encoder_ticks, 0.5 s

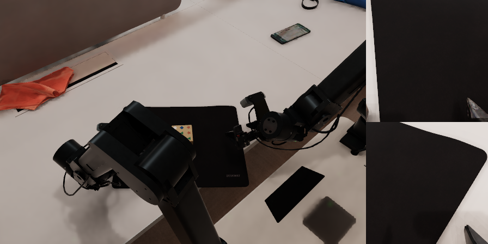R joints 70 99 45 -5 42 68, 229 -11 41, 76 13 -64, -6 -96 -26, 85. L joints 18 110 56 -14 49 54, 386 278 20, 42 -66 -62, -77 -63 15, 87. Camera -59 442 704, 49 -41 -77, -64 -77 0
2843,3175,2561,1990,2530,2817,85,2250,3300,2680,1884,2600,2661,87

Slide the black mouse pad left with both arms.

2847,3233,2520,2095,2564,2854,87,2248,3335,2672,1930,2615,2663,87
